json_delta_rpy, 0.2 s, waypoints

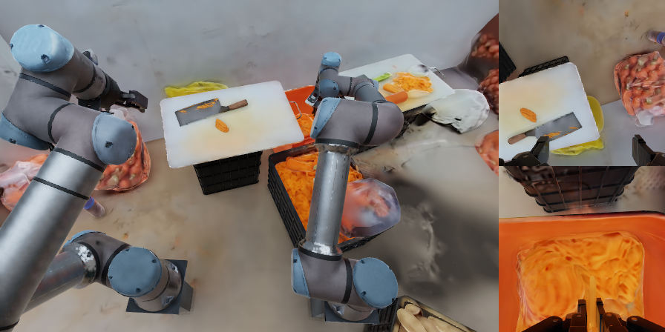R 827 -285 328, 0 0 -100, -95 -31 0, 12. L 381 365 778, 47 1 -89, 1 100 2, 88. Camera -134 13 1310, 54 2 -84, 4 -100 1

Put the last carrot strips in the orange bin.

{"right": {"position": {"x": -2.1, "y": -0.4, "z": -85.2}, "rotation": {"roll": 0.1, "pitch": 0.3, "yaw": 0.1}, "grip": 0.00}}
